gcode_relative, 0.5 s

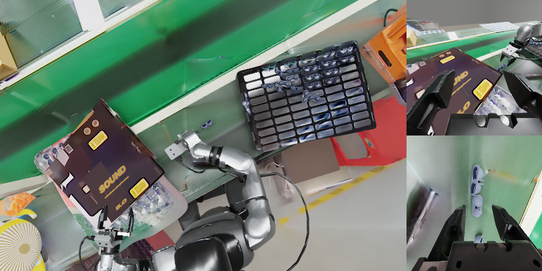R 305 5 35, 2 20 -98, 96 27 7, 44. L 164 276 203, 89 -39 -24, -40 -92 4, 80. Camera 287 -93 1032, 2 3 -100, -33 -94 -3

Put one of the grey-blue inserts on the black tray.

T1 G91 G1 X0.5 Y0.2 Z-9.4 A0.0 B0.1 C-0.2 S44.2
